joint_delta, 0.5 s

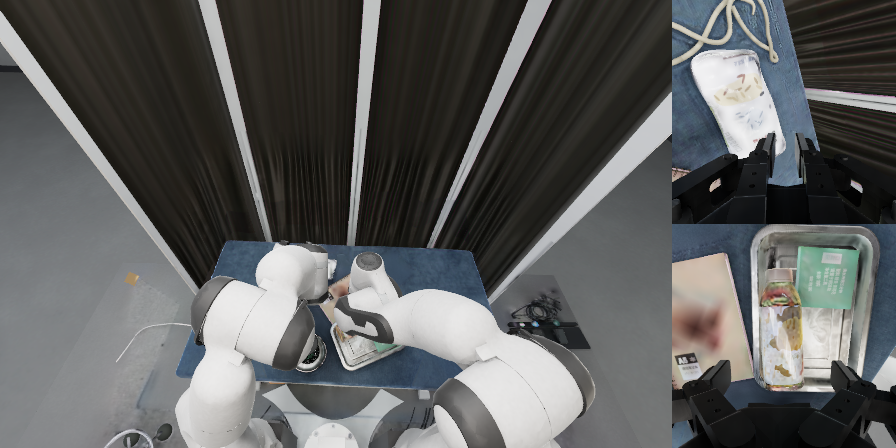R joints 31 -6 -4 -151 0 145 46, 381 -63 154, 0 1 -100, -90 -43 0, 85. L joints -42 19 25 -126 -113 173 -26, 600 130 154, 59 -20 -78, 73 -28 63, 18. Camera -42 9 1133, 64 2 -77, 5 -100 1

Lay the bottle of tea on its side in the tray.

R500500500500500500500499 L511467493475537497480500
